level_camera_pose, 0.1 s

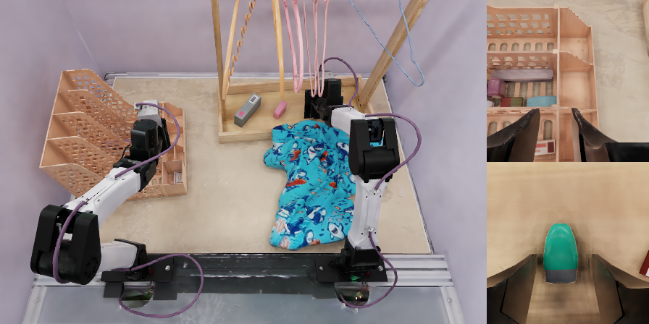R 269 922 725, -6 64 76, 100 0 7, 55. L -261 809 537, -11 44 89, 99 -1 12, 32. Camera 953, 0 88 48, 100 0 0
R567731431494564576600500507055 L435702384489544589599499512032

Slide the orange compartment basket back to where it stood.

R568718430493553585600500508056 L435707384487533593599500514031
